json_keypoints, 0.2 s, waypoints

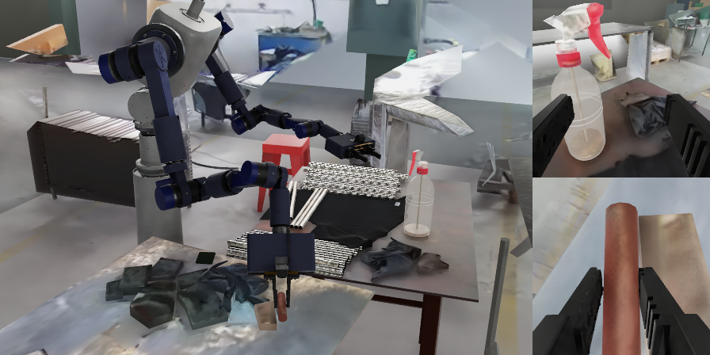R 570 -798 139, 13 -56 -82, -97 -22 0, 20. L 724 -23 233, 69 -71 -13, -72 -70 0, 52. Base. Camera 768 -1936 850, -19 92 -34, 98 20 0
{"right": {"points": [554.4, -731.3, 237.5, 589.1, -794.0, 139.2, 550.6, -802.8, 139.2]}, "left": {"points": [641.1, 62.1, 248.3, 698.6, -48.0, 232.7, 749.8, 1.9, 233.0]}, "base": [0.0, 0.0, 0.000]}

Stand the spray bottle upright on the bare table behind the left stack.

{"right": {"points": [554.6, -731.3, 237.4, 579.7, -796.0, 139.1, 560.2, -800.5, 139.1]}, "left": {"points": [641.0, 62.0, 248.4, 699.2, -47.4, 232.6, 749.1, 1.3, 232.9]}, "base": [9.9, 1.5, 0.004]}
